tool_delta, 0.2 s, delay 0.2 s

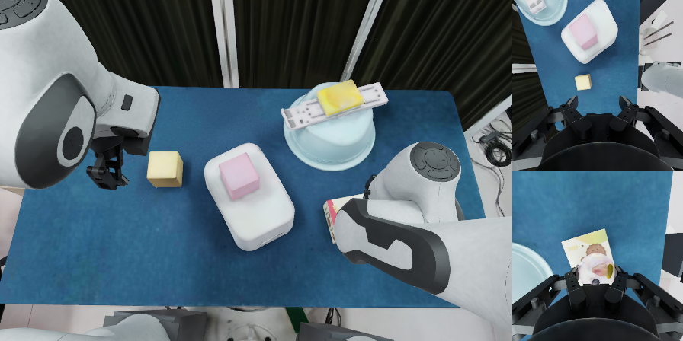R 262 770 194, 2 100 1, -8 1 -100, 63. L -218 541 240, -3 100 2, -12 1 -99, 85. Camera 849, 1 93 37, 100 -1 0

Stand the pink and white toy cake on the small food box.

R503491501499498500461
